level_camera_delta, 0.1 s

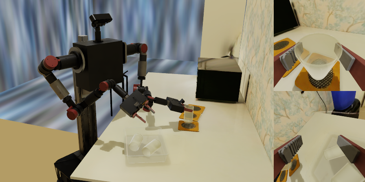R 65 648 1360, 74 51 -44, -67 50 -55, 70. L 364 752 1704, 93 32 17, 17 2 -99, 62. Base. Head 0 48. Camera 890, 0 34 94, 100 0 0

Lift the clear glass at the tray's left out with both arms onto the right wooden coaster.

R488507499516505507500 L500500500500500500493 B500500500
